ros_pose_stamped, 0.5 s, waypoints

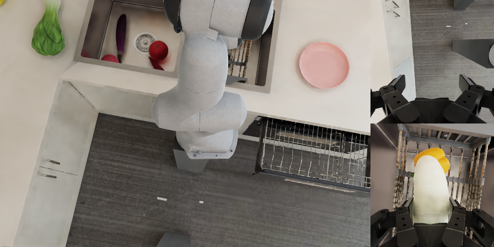R -31 -658 261, -6 -19 -98, -99 -10 8, 52. L 334 242 534, 1 -1 -100, -100 2 -1, 85. Camera -6 -7 1498, 4 -21 -98, -98 -18 0
right_pose: {position: {x: -0.0306, y: -0.6580, z: 0.2610}, orientation: {x: 0.739, y: -0.666, z: 0.040, w: 0.092}}
right_gripper: {position: 0.0515}
left_pose: {position: {x: 0.3338, y: 0.2423, z: 0.5345}, orientation: {x: 0.701, y: -0.713, z: 0.007, w: 0.003}}
left_gripper: {position: 0.0849}

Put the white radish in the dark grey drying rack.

right_pose: {position: {x: -0.0819, y: -0.6376, z: 0.1778}, orientation: {x: 0.741, y: -0.661, z: 0.045, w: 0.109}}
right_gripper: {position: 0.0117}
